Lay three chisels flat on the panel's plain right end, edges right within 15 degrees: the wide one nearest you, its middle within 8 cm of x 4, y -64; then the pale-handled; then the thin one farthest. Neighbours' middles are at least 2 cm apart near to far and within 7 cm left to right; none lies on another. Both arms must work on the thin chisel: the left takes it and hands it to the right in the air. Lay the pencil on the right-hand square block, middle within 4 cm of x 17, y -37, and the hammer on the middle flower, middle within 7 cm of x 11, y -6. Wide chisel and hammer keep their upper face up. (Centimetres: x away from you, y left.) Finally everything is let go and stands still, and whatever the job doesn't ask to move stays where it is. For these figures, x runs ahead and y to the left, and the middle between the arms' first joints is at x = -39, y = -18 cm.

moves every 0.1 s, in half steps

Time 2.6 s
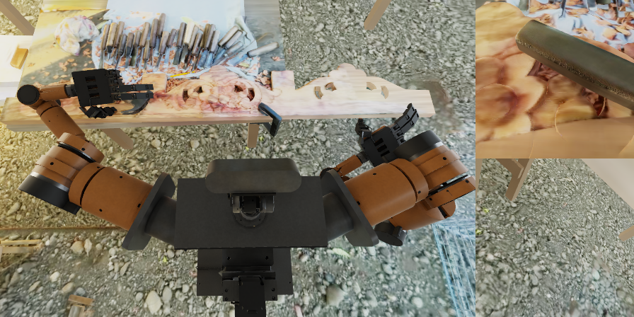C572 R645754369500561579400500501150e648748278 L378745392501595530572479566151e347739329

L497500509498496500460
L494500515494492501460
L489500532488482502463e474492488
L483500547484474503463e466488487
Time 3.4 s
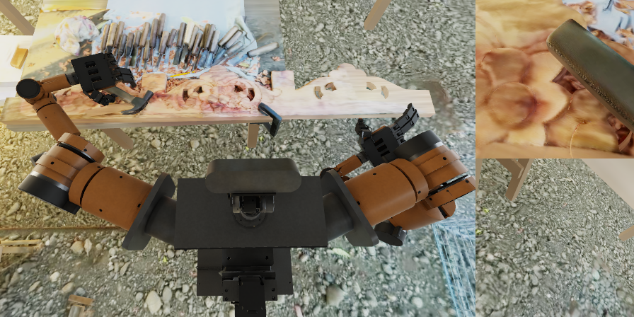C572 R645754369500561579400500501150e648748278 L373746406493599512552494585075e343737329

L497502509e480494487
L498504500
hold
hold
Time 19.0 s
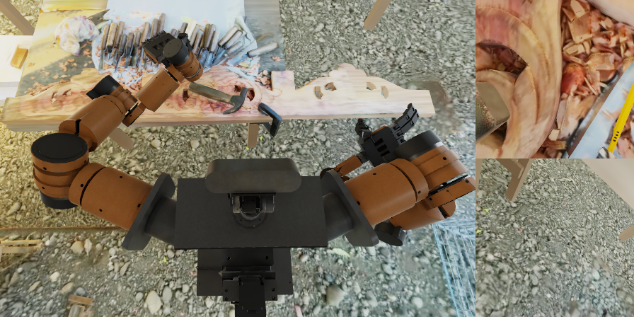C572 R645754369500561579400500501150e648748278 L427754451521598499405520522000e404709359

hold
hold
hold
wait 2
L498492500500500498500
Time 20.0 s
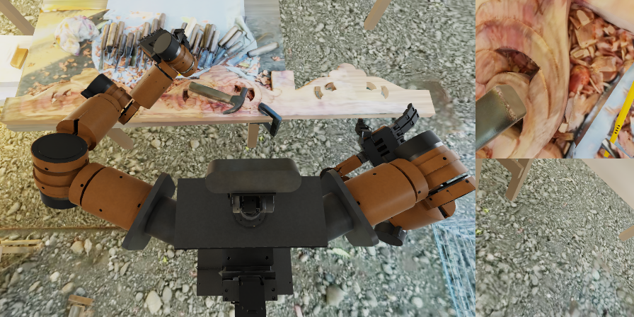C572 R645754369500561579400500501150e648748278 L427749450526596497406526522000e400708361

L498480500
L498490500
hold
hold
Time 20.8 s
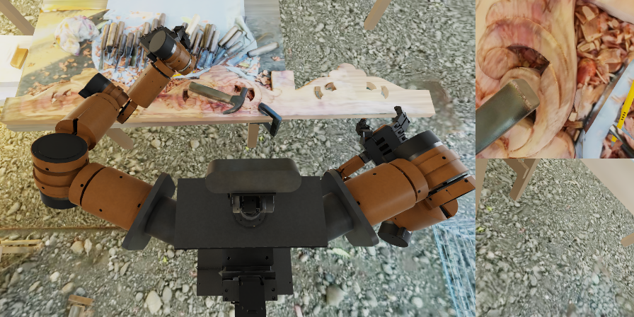C572 R645753371495562579400503492110e655745276 L432744449532595497409532527000e398708361

R505478519495460481500e588458466 L588466490511522482500
R501474518494446473500e625428468 L623456474512530472500
R500472514493434469500 L654452461510534462500
R493476497492422463500 L661464442500530447500
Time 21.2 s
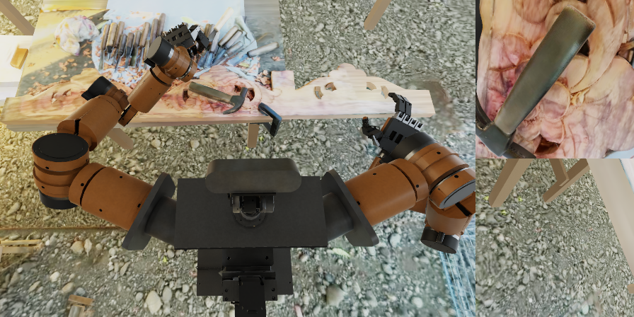C572 R644747374473568569418521447111e682726275 L461735442555583494429551549000e399711359

R489482482491416459500 L660478424488526437500
R488488476489416455500 L651478417481522434500
R488488474487416454500 L642476415477520435500e511526480
R477478508481434458460 L638460411477520435500e511524480
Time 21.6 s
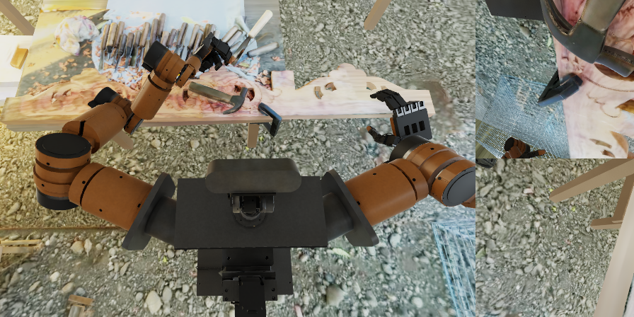C572 R640744370461581543468532411111e707691289 L492730426584548475468581548000e402717355

R469466545480454461460 L631448408478520437500
R465458560482468466500 L621436410478518437500
R466458568483478470500 L611426409478518437500
R464458566480480477500 L585432426482516448500e516522471
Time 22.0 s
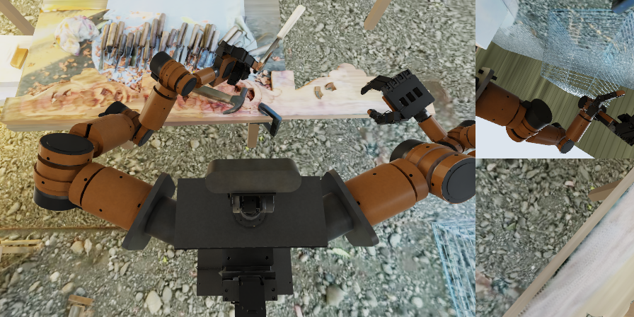C572 R634735382476595521500521402071e704657317 L520715406591497458519592535000e408725347

R460460565478480479500 L563442439485514458500e509512482
R441466560472480488500e325384621 L540460459492510473500
R434444567471484498500e375402532 L521478478494504485500
R414434560467490523500 L511488490497502492500
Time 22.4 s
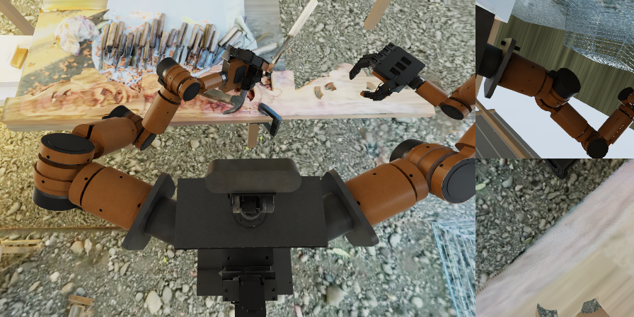C572 R619724398475596493513496401071e670630346 L530705397584472453543587525000e410727343

R395430555463498544500
R392434546459508561500 Le492494511
R391438538455516574500 Le490492514
R403444538454518578500
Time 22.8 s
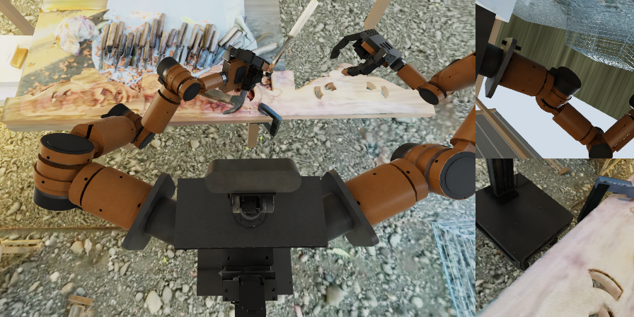C572 R595708408429563468516470406071e664633353 L530705396583472452543587525000e409727344

R409448539454518580500
R419456541454518578500
R426460544454518578500e464564554
R432472545454518578500e456570554
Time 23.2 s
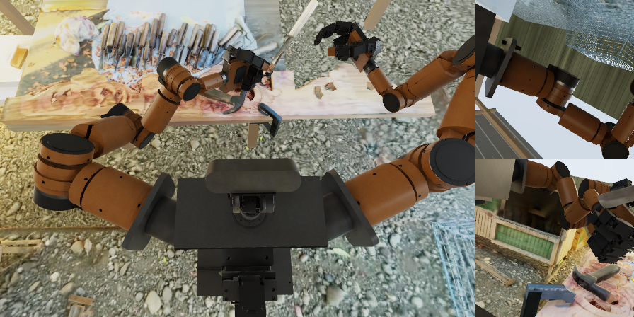C572 R578696418405495470529451418071e656646365 L530705396583472452543587525000e409726345

R439476548452518579500
R444486543455516572500
R448492541460516569500 Le491494509
R459500533468512556500 Le492492511
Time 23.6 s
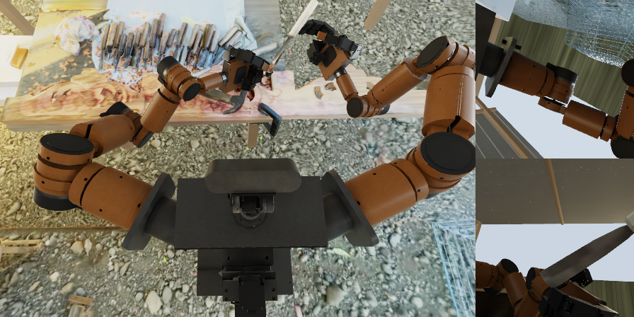C572 R567693428422438493548447430071e644659374 L530705396583472452543587524000e408726345

R467504523474510543500
R478502516482506527500
R485502506490502516500
R494500503497502507500
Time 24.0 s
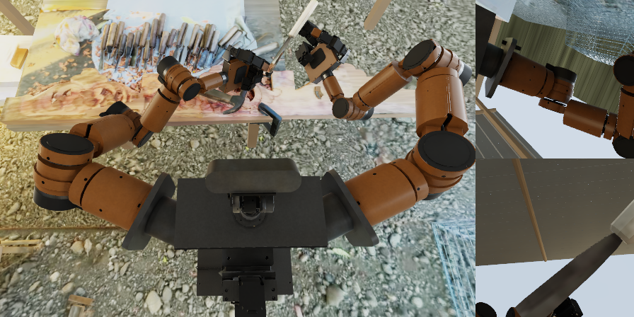C572 R563693431435424504555449434071e638664375 L530705396583472452543587525000e408726346

hold
hold
hold
R492490499498502502495
R486480500499504504495
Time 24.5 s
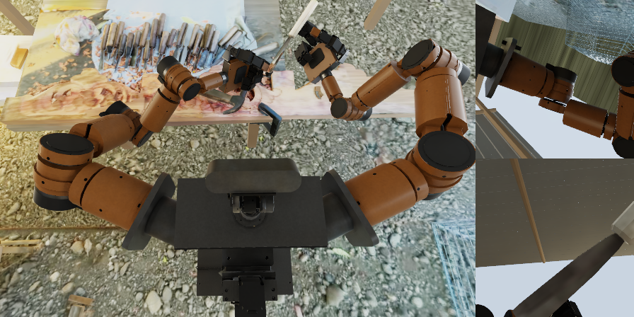C572 R562692431436424505554449433066e637664375 L530705396583472452543587525000e408726346

R474464500499506504500
R464452500499506504500
R470460501
R478474501
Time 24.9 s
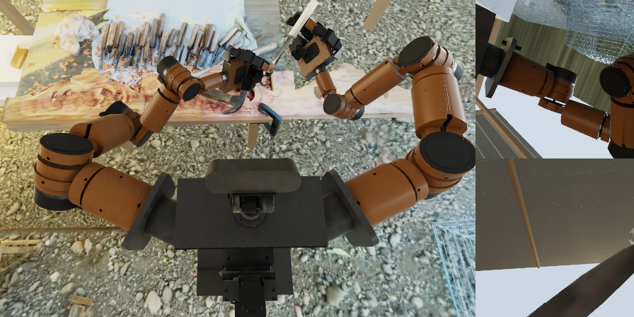C572 R556684432438422508553450432066e633661375 L530705396583472452543587525000e408726346

R486488504500500500480
R493500507500500500480
R496504503500500500480
R498502498500500500480
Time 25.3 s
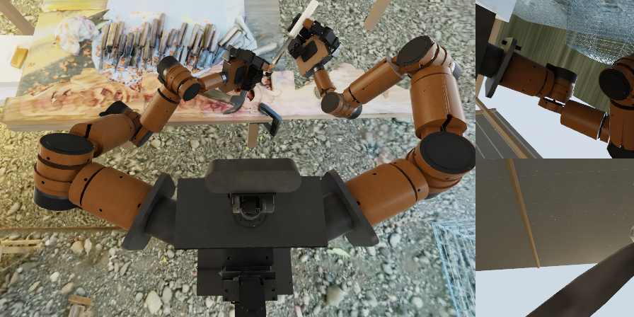C572 R554683432438422508553450432028e632660375 L530705396583472452543587524000e408726346

R498500500
R498498502
hold
hold
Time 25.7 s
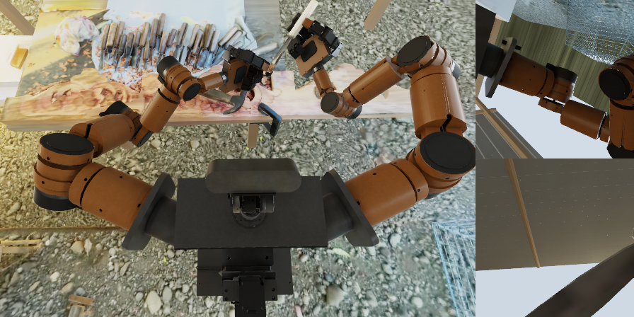C572 R554683433437422508553450432027e631660375 L530705396583472452543587524000e408726346

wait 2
L498500500500500500525
L498500500500500500525
L493498497500500500531
L489496496500500500519
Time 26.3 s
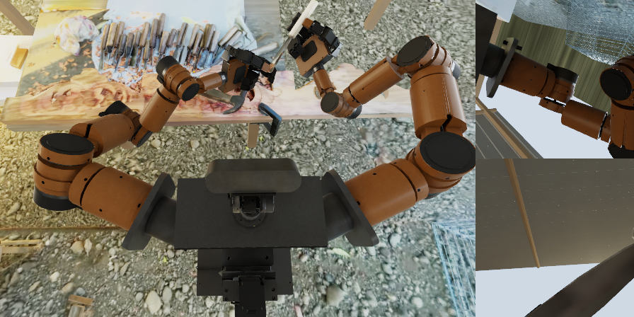C572 R554683433437422508553450432027e632660375 L529704396583472452543587525044e407726346

R501500496503498493500 L478510487500500500505
R503500493506498487500 L468522479
R508504489512496474500 L434552521511496529500
R511508482518492461500 L401578564521492555500
